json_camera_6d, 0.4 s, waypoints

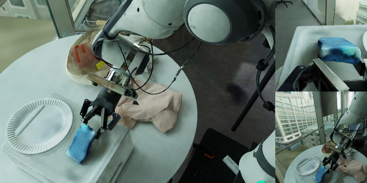R -160 136 763, -46 87 -19, -87 -39 31, 55. Camera 876, 0 -61 -79
{"arm": {"position": [-0.160, 0.136, 0.763], "rotation": [-0.191, -0.308, -0.932, -0.869, -0.389, 0.307], "gripper": 0.055}}

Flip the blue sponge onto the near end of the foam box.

{"arm": {"position": [-0.161, 0.138, 0.763], "rotation": [-0.190, -0.315, -0.930, -0.868, -0.388, 0.309], "gripper": 0.016}}
